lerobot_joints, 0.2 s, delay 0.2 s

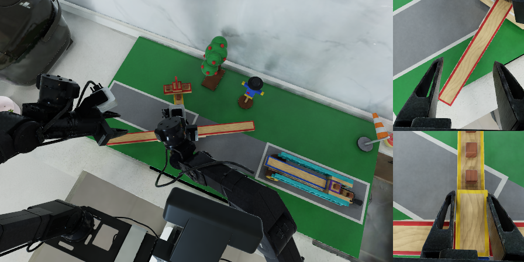R joints 62 137 -106 -1 -37 11, 368 146 96, 67 32 -67, 44 -90 0, 31. L joints 3 67 -50 25 -22 28, 278 280 202, 46 -36 -82, -55 -84 6, 49. Camera 179 19 740, 27 10 -96, 35 -94 0
{"right_j1.pos": 61.7, "right_j2.pos": 137.1, "right_j3.pos": -106.5, "right_j4.pos": -0.7, "right_j5.pos": -36.7, "right_j6.pos": 10.8, "right_grip.pos": 31, "left_j1.pos": 3.2, "left_j2.pos": 66.8, "left_j3.pos": -49.7, "left_j4.pos": 25.4, "left_j5.pos": -22.3, "left_j6.pos": 28.4, "left_grip.pos": 48}

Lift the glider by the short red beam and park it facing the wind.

{"right_j1.pos": 61.5, "right_j2.pos": 137.6, "right_j3.pos": -105.6, "right_j4.pos": -3.4, "right_j5.pos": -36.5, "right_j6.pos": 10.5, "right_grip.pos": 0, "left_j1.pos": 3.2, "left_j2.pos": 66.8, "left_j3.pos": -49.7, "left_j4.pos": 25.4, "left_j5.pos": -22.3, "left_j6.pos": 28.4, "left_grip.pos": 49}
